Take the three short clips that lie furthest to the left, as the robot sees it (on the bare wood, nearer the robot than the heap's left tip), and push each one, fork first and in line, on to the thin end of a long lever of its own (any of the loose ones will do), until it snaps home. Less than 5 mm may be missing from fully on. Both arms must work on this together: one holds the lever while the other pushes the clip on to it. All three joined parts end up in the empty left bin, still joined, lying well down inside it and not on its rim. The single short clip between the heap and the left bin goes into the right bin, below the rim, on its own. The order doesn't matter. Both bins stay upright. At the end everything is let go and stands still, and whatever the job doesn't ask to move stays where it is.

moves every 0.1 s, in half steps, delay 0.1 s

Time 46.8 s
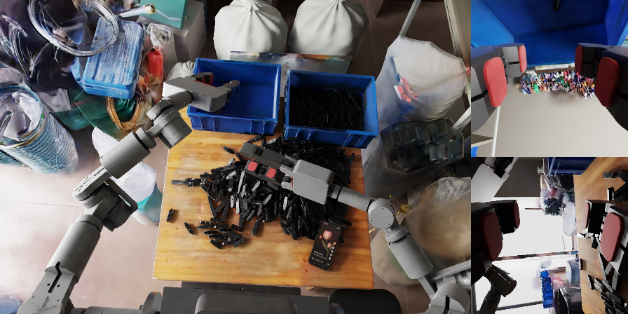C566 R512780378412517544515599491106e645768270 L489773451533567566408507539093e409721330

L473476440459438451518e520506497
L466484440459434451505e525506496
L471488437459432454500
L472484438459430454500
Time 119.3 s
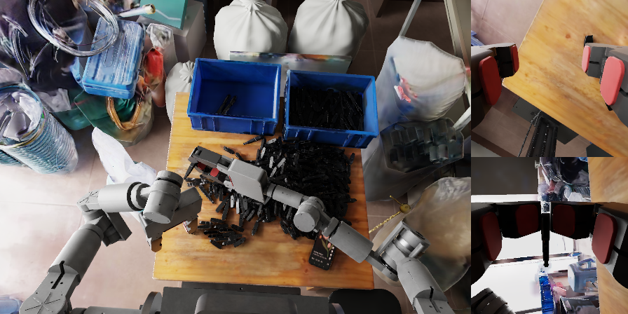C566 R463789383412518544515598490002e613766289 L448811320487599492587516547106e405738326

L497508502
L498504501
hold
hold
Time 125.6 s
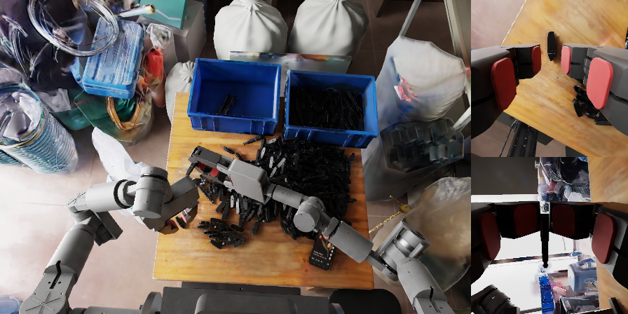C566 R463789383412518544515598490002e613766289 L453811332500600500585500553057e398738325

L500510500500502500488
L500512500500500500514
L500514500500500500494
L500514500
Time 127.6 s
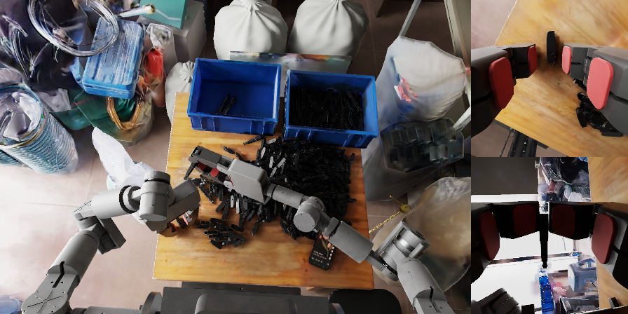C566 R463789383412518544515598490002e613766289 L453819332500600499585501553050e399746322

hold
R485506504503500500499 L500502500502500499488
R471510505 L500502500502500499494
R461510495 L500504500500500500488
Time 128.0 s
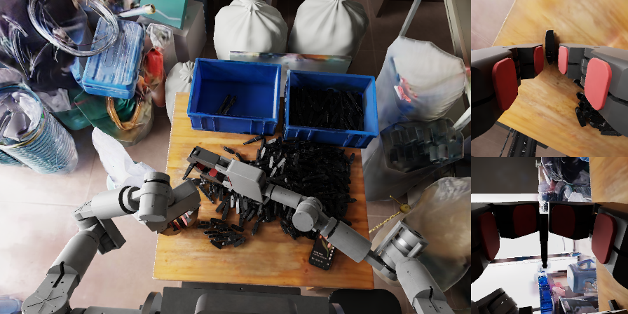C566 R461790383412517544515599492002e611766289 L454819331500600500585500552037e399747321

R456512486 L500504500500500500488
R471508482 L500504500502500499489
R486502483 L500506500500500500494
R494500489 L500506500500500500496
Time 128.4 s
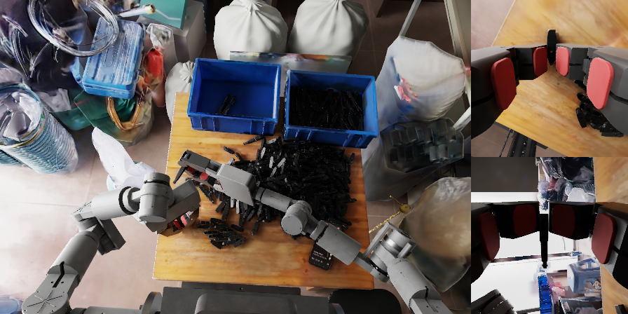C566 R454792380412517544515598492002e605767288 L454820331500600500585500553015e399747321

L500502500500500500492
L500490500500502500496
L500478500
L495454504500512497500
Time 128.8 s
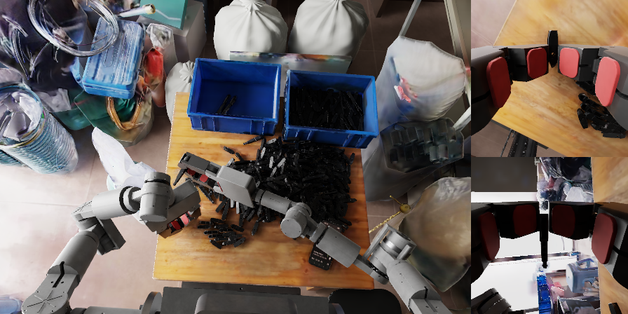C566 R454793379412518544516598492002e605768287 L453819331500600499585501552002e398746322

L491434507499522496504
L481432518499546493500
L470438523499568488500
L465444527500576487500e425442508
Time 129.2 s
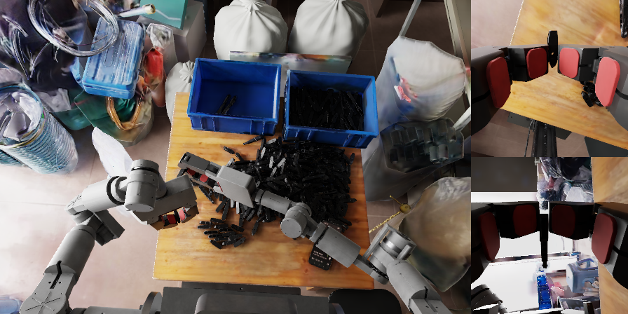C566 R454793379412518544516598492002e605768287 L451806334504600498596497527002e395738325

L464446528502580486500e424442504
L465448530503578485500
L469452529503572485500
L485466532503552490500
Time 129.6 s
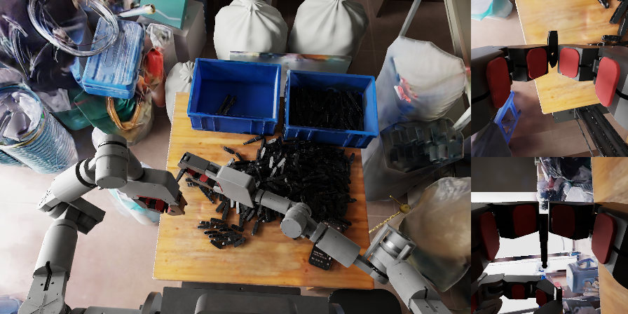C566 R454793379412518544516598492002e605768287 L443795340513599494594486470002e383728325

L497480535502532493500
L502492529502514496500
L505500519
L505500509
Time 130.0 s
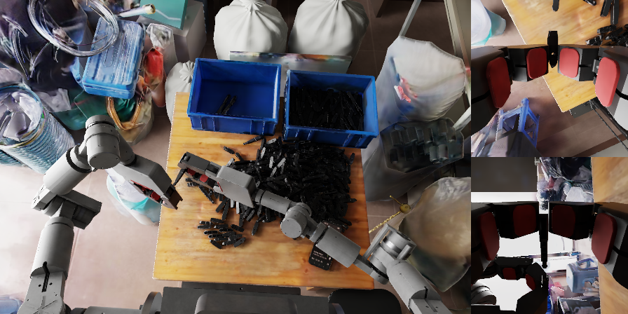C566 R454793379412518544516598492002e605768287 L442791346516598492585482451002e381724326

hold
hold
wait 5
L504498505500502500500
L510496510500506500500
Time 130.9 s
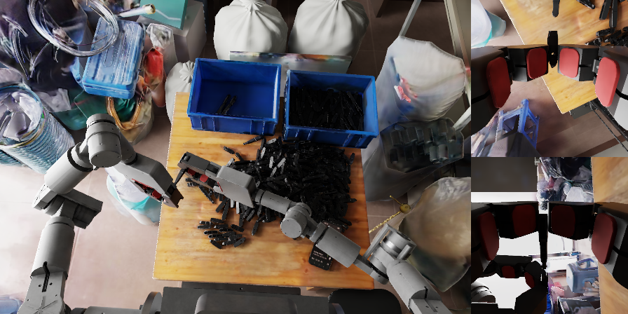C566 R454793379412518544516598492002e605768287 L443791347516598492585482451002e382724326

L511496514
L511498514502504499500
L507500512
L505500509
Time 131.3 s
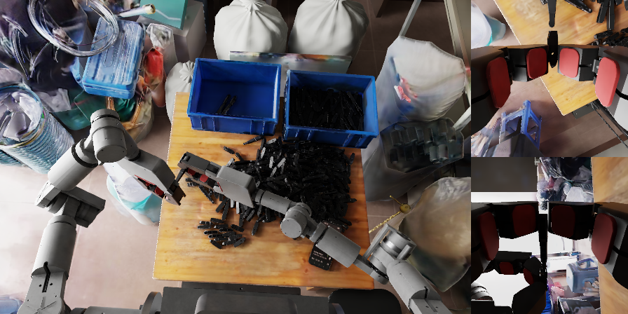C566 R454793379412518544516598492002e605768287 L445790350516598492584482448002e384723327

L504502505
L504504502e513510500
L501506502e513512500
L500506500
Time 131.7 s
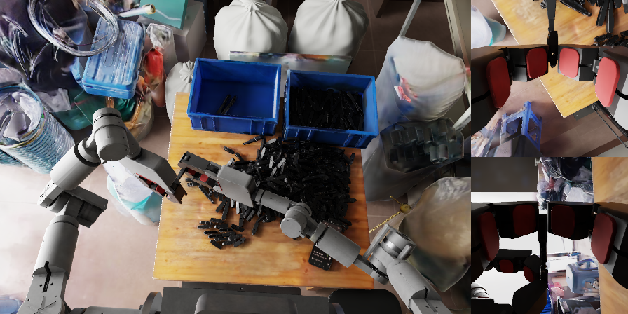C566 R454793379412518544516598492002e605768287 L446791351516598492583482448002e385723327

L501506502
L501506502
L501504502
hold
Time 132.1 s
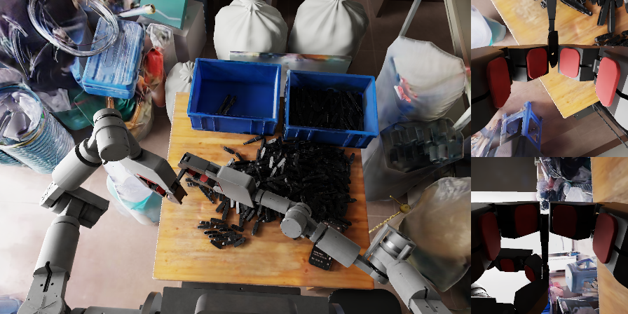C566 R454793379412518544516598492002e605768287 L446792351516598492583482448002e386724327

L504498505
L503494508
L506494511
L505496513
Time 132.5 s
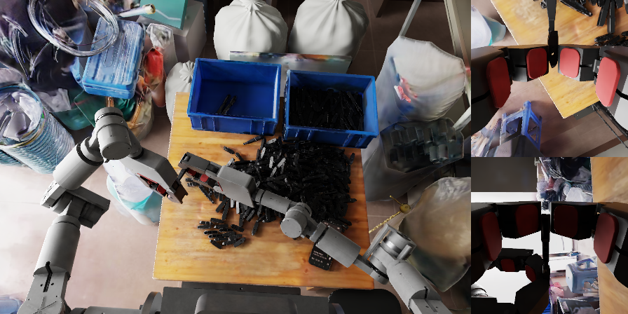C566 R454793379412518544516598492002e605768287 L446792351516598492583482448002e387724328

L505498513508500514500
L504498512515498529500
L505498509502500506500
L507500509489500476500
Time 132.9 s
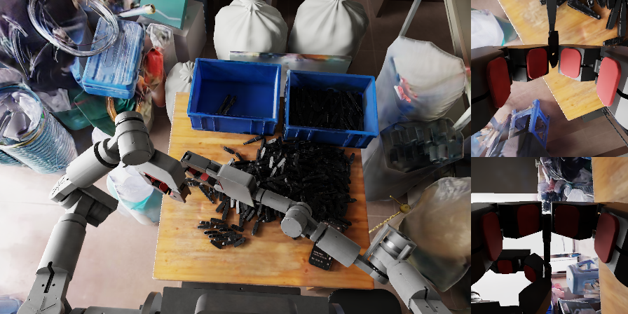C566 R454792380412517545515599492002e605768287 L447791353506600496584493447002e393721329

L506500508484498467500e455530484
L504500505481500466500e463528486
L501502504494500492500
L501500504510498515500
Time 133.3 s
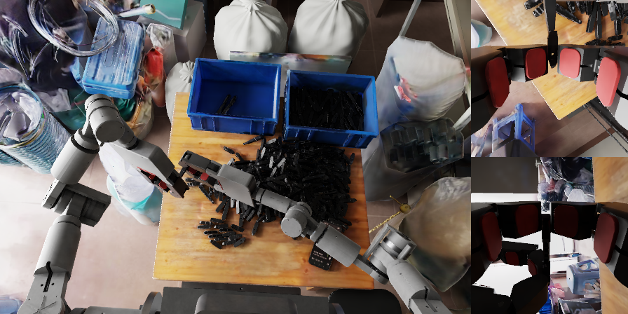C566 R454792380412517545515599492002e605768287 L448791355525596486581471449002e387724327

L502498503508500514500
hold
hold
hold
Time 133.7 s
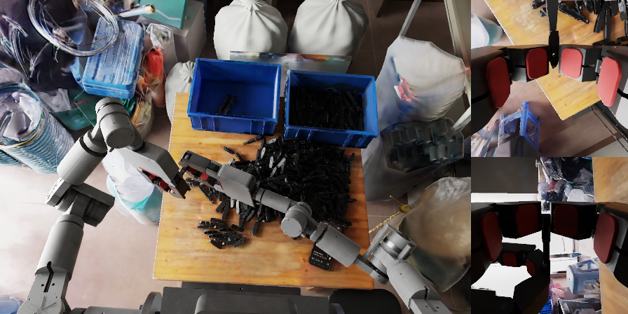C566 R454792380412517545515599492002e605768287 L448791355518598489583479448002e390723328

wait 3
R500500500500500500540
R500500500502500499540
R499500498500500500540
R503500500500500500540
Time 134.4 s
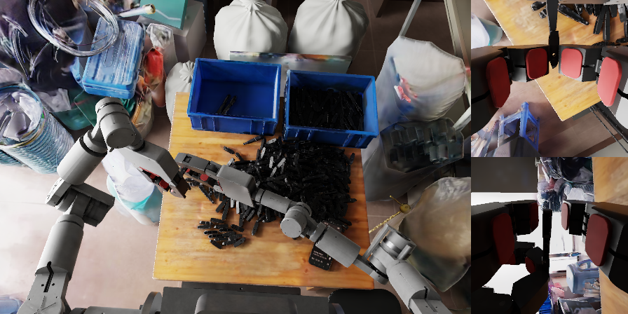C566 R454792380412517545515598492046e605768287 L448791355518598490583479448002e390723328

R512498496500500500540
R519496492500500500530
R542494482502500499523
R562490472500500500506
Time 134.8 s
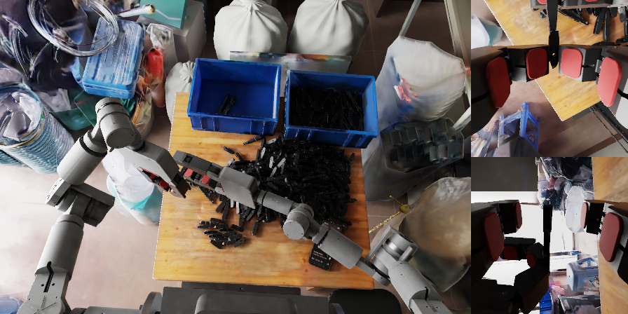C566 R456791377412517544515599492104e608769285 L448791355518598490583479448002e390723328

R581490480
R593486489
R605484502 L500490513506512498500
R612484514 L503478526512524496500
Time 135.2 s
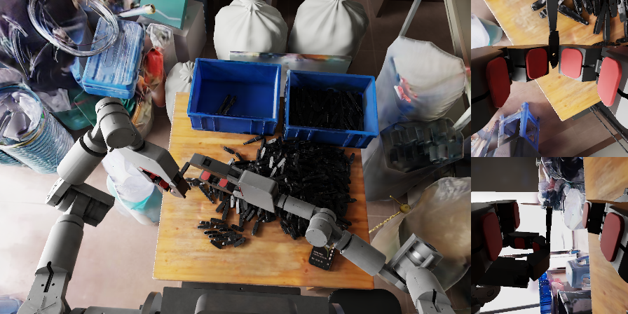C566 R474788373412517544515599492106e625769281 L448791356518598490582479446002e390722328

R613478518 L503456553523546494500e507476505
R616478518 L505438575533564494500e507466505
R611476515 L511434588539574495500
R603480511 L516436589542576498500
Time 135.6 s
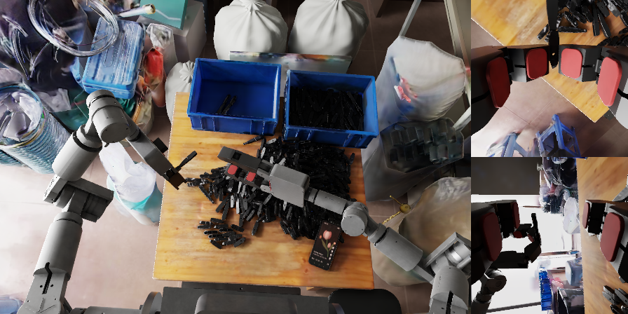C566 R497783377412517544515599492106e644759281 L449781368521598502554490417002e391717329

R577488508 L529446592541574504500
R549490507 L538458594541574506500e529480505
R522494503 L544464595542574508500e534490504
R504498499 L550468593541572511500
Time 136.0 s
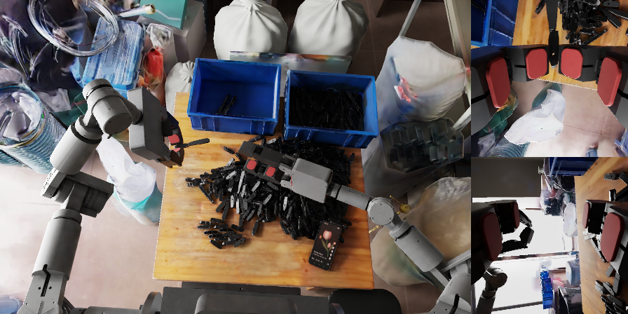C566 R512780379412517545515599492106e652757276 L456770388525595519500519402002e393710330

L552472596542570515500
L551476597545568518500
L554482598546568520500
L554490595544568524500e531512501
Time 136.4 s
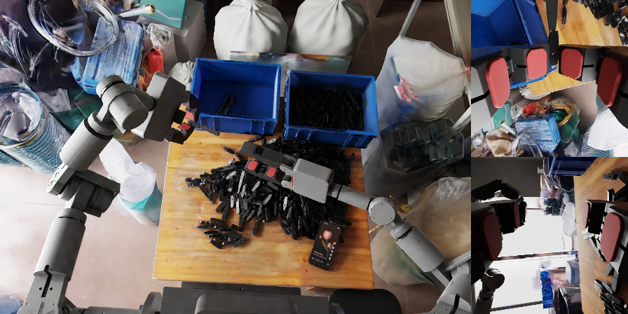C566 R512780379412517544515599492106e653756276 L467765409529589534448545427002e398708331

L554496595545566528500e540516502
L554496595546562530500
L561506587546560533500
L566516581546558536500
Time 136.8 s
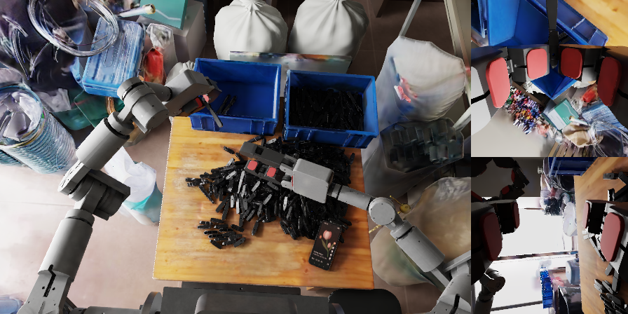C566 R512780379412517544515599492106e653756276 L479763429531581549414546478002e405710331

L570522577547556537500
L572526573545554538500e545536496
L569536568541548539500e553536494
Re493510495 L566542562540544538500
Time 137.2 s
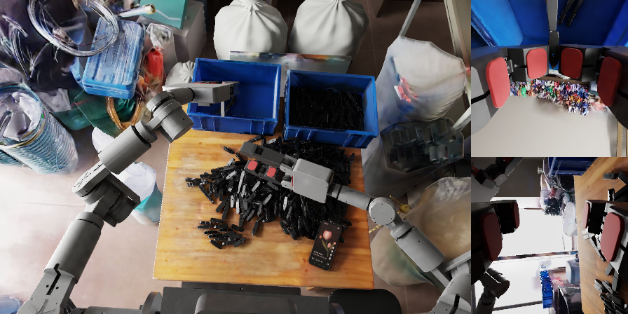C566 R512780379412517544515599492106e653756276 L494769446532571562406518528002e412715330

Re493510495 L549564550527528525500
L532586538513514513500
L522594528507506505500
L514592522
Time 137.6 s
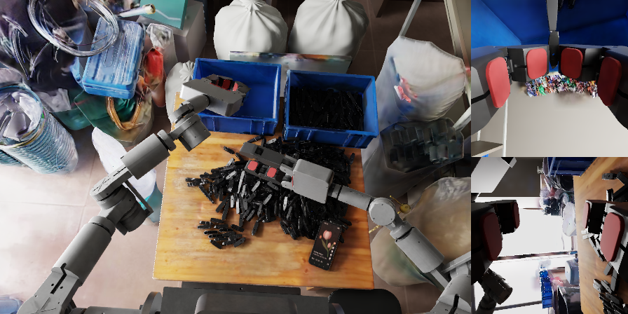C566 R512780379412517544515599492106e652757275 L502784456533566568411497546002e421720328

L510572513
L506556508
L504538505
L505520503
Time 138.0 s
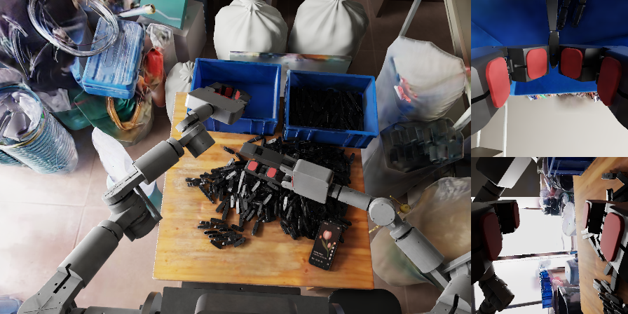C566 R512780379412517544515599492106e652757275 L504799459533565568412496547002e427724326

L501508502
hold
hold
hold
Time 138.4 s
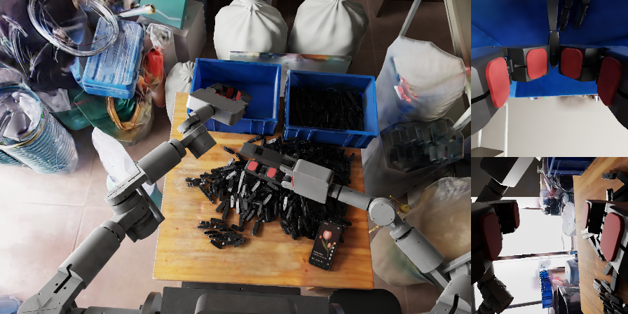C566 R512780379412517544515599492106e652758275 L505800459534565568412496547002e429723326

hold
L500502500498500501540e504494499
L500500500500500500540e504496499
L503496498500500500528e491506502
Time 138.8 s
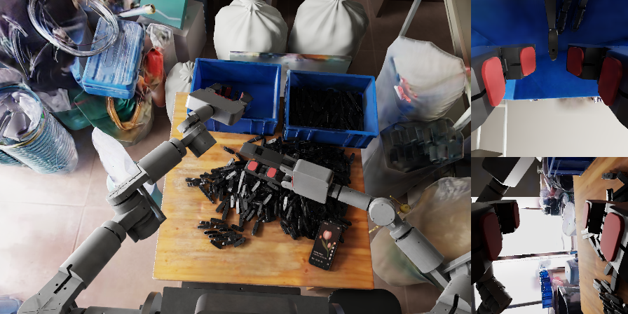C566 R512780379412517544515599492106e652757275 L505801459533566568412496547040e430723326

L499500496498500501513
R497504505486506498500 L496488495
R493508511472510499500 L494476492500500500509
R489510521448520502500 L493454485e459516509
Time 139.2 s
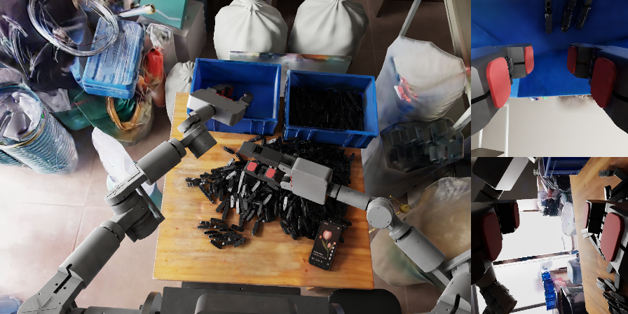C566 R511781379413521545514597483106e653755278 L505799458534566568412496547060e428724326

R482516529427530504500 L488436484
R477520536412542505500e428508561 L484420480500500500508
R476522547400554505500e398506580 L489404476500500500506
R479524554392568505500e369496595 L471412467496496501540
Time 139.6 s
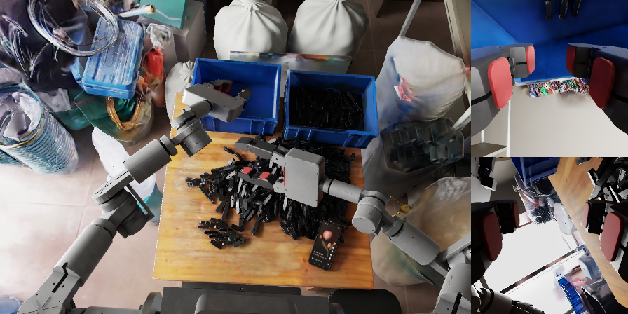C566 R507785381419538545508583445106e647751287 L503784453534566568412496548057e419724328

R482524558392576505500e346476602 L460422458490492500540
R477518551401582506500e328460599 L442446442484488500520
R474518541414580504500e325444581 L423466431480484500512e472492504
R469518529434568503500 L417474426478482502505e480492503
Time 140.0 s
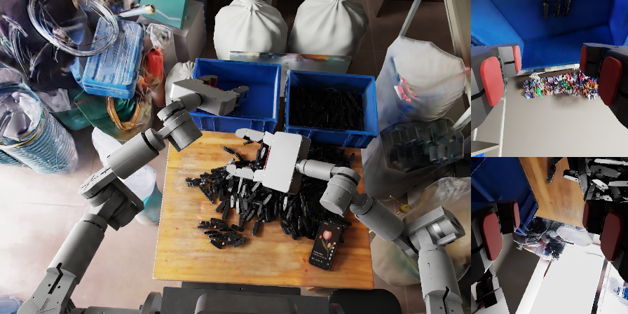C566 R503790390439566544467530410106e620746303 L494769443530571564409500542105e413718330

R470522526447558501500 L415478424477480500500
R464530526467536500500 L417484423478480502500
R464540526483518501500 L418488422478480502500
R463542527493506501500 L421498422478480502500
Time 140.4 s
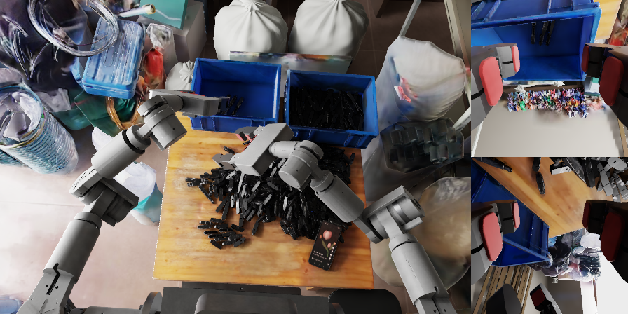C566 R496796397453579539436501423106e593735310 L476766426520581555404505528106e409715331

R463544527 L422508419481480502500e493510498
R473534521 L422512419482480504500e498518497
R479518512 L420514420481480505500
R492508506e500488503 L421514422481480505500
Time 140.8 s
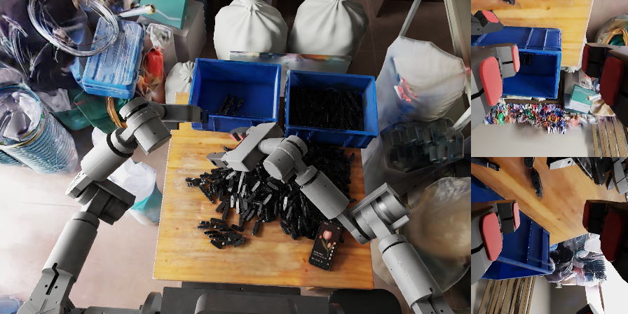C566 R490805401454581538435499424106e584731309 L459767410511588546401506512106e405716330

Re509490505 L423514421482480504500
L419520429482478504500
L415524434482478506500e486512498
L416524438484480505500
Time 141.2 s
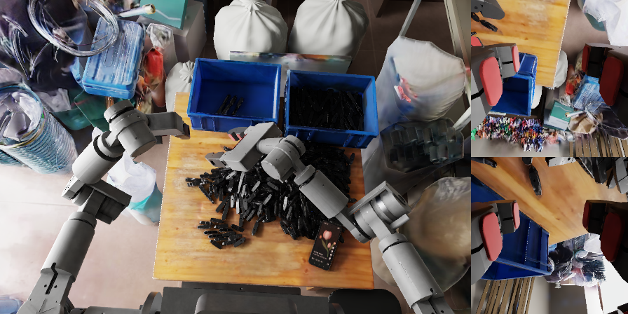C566 R489805402454580538435499424106e584730309 L442770394502594535400504496106e402718330

L420522443485480504500
L441518460488486504500
L463512473492492503500
L483506488e480492500
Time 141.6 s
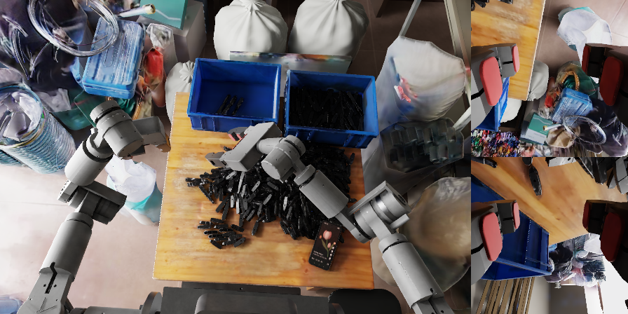C566 R489805402454580538435499424106e584730309 L427774384495597525401499483106e398720330

Re508494504 L498500497e484488500
Re508494504
hold
hold
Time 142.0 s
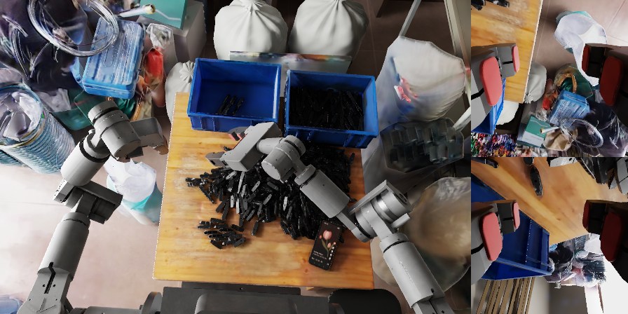C566 R489805402454580538435499424106e584729309 L425775383495597524402499482106e396720329

hold
R501502502501500502494
R504506505501500502494
R506508508501502502488
R506504508502500503488
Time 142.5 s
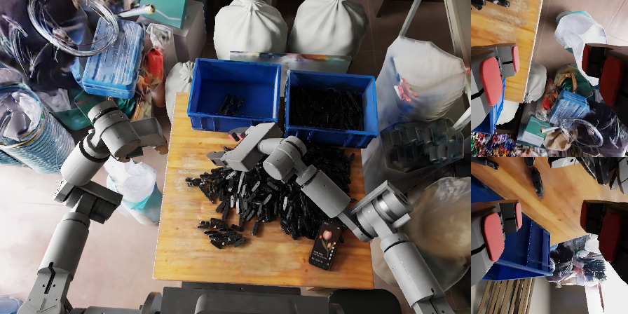C566 R490806403454580539435499424095e586730309 L425775383495597524402499482106e396720330

R510508510502500503488
R509508511502500503488
R507512509502500503496
R507514509502500503488
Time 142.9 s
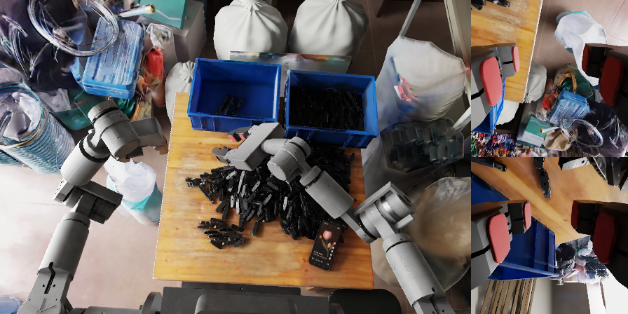C566 R492808405453578540434499425059e589733309 L425775383495597524402499482106e396719330

R506518508e521510501
R504520505504500502488e518508501
R504520502501500502489
R504520502500500500516
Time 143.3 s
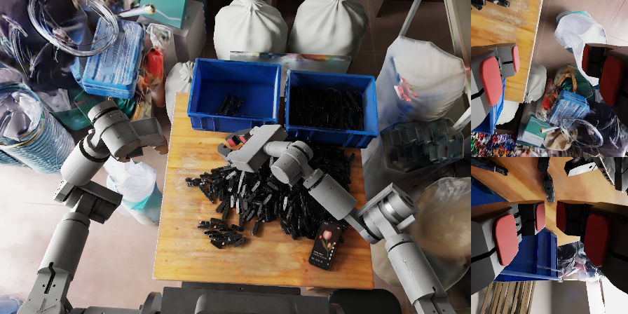C566 R493812406451577541434499424038e591735309 L425775383495597524402499482106e396719330

R500518500500500500491
R497518500
R499516498501500502512
R500514500
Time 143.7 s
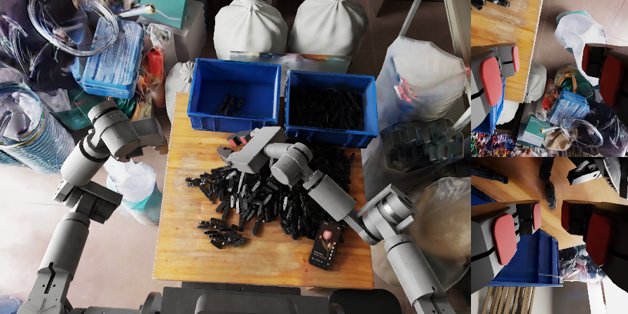C566 R493815407451577541434499425041e591736309 L425775383495597524402499482106e396719330

R499510498500500500488
R497504500500500500488
R498504501500500500494
R498504501500500500495
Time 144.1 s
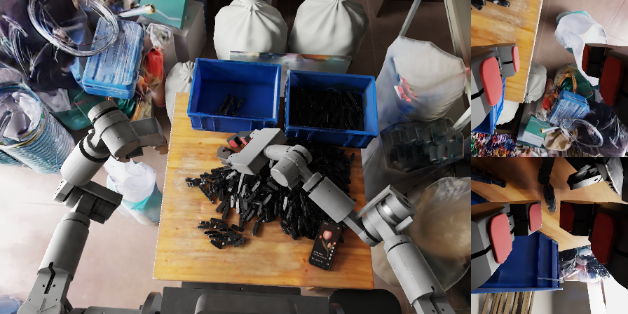C566 R493817407451576542434499425012e591737308 L425775383495597524402499482106e396719330

R498504501500498500496
R498504501
hold
R498502501500500500504
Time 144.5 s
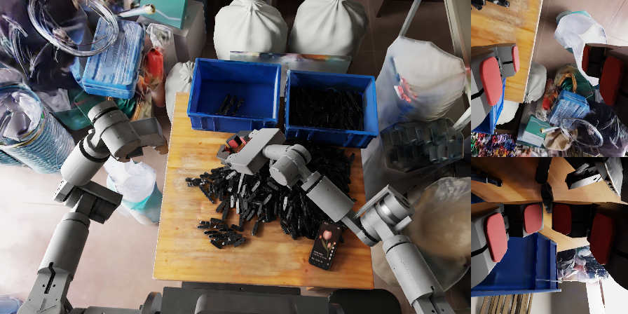C566 R492818407450577541435499424002e590737308 L425775383495597524402499482106e396719330

hold
hold
hold
hold
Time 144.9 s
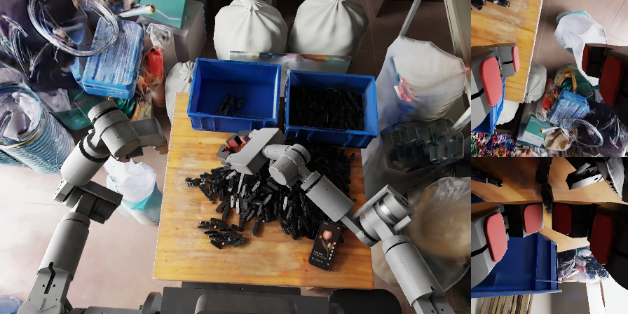C566 R492818407451577541435499424002e590736308 L425775383495597524402499482106e396719330

R499496498
R499492498
R506474495e522488508
R511456491e531482511
R517440486
R525430483
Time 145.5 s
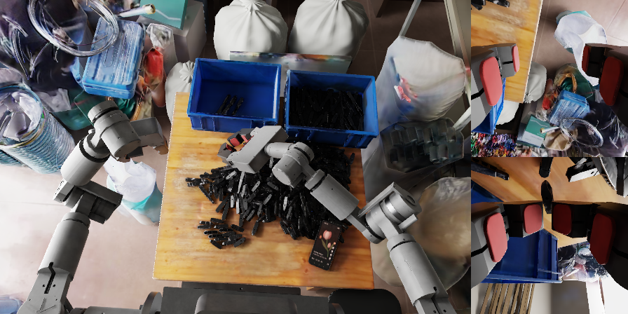C566 R494811406451577541435499424002e594734310 L425775383495597524402499482106e396719330

R520446487
R513466490
R506484495
R502496499
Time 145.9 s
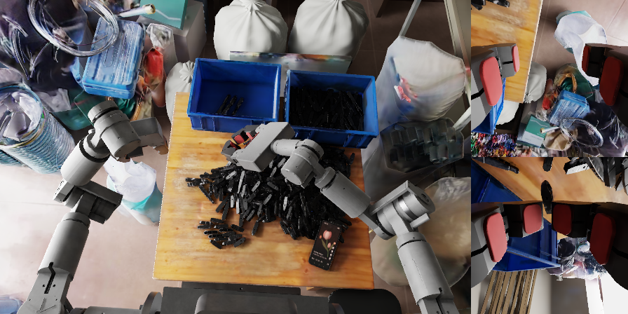C566 R498801403451577542435500424002e600731311 L425775383495597524402499482106e396719330

hold
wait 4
R508486491500504500500
R516470482499508498500
R534444466496514498500
